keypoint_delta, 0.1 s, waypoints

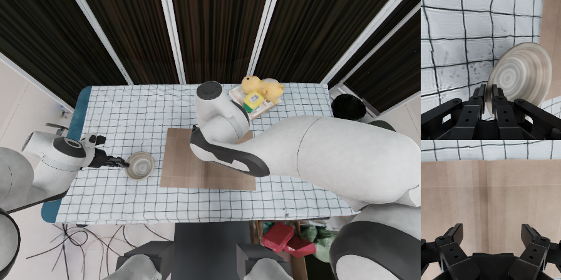R -1 714 299, 1 100 0, 100 -1 -6, 75. L -384 781 198, 48 88 1, 88 -48 -3, 9. Camera 842, 0 93 38, 100 0 0

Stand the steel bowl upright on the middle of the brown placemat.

R560500490495500497505500503 L500456494493504497507496495
